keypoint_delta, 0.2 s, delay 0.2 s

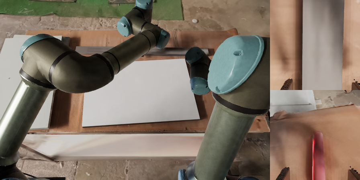R 465 838 479, 70 70 -14, -20 0 -98, 74. L 43 842 738, 0 100 -1, -1 -1 -100, 75. Camera 859, 0 87 49, 100 -1 0

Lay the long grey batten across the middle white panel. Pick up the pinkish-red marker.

R502504498491499457509499543 L500500500501500543499500457
